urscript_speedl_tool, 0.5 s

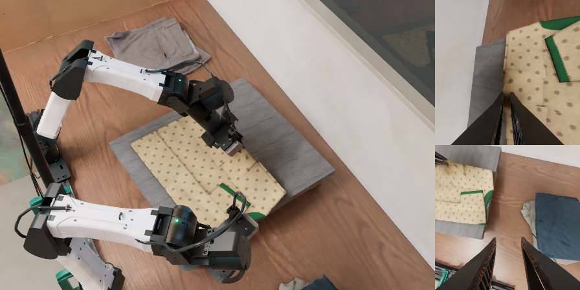R 30 969 463, 41 83 39, 68 1 -73, 39. L 60 1061 815, 65 74 -17, -70 48 -53, 11. Camera 1221, 0 79 61, 100 0 0

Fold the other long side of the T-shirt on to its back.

speedl(in_tool([0.000, 0.000, 0.000, 0.00, 0.00, 0.00]), a=5) # right
rq_move(146) # right
speedl(in_tool([0.043, 0.156, -0.070, 0.70, 0.00, 0.40]), a=5) # left
rq_move(255) # left
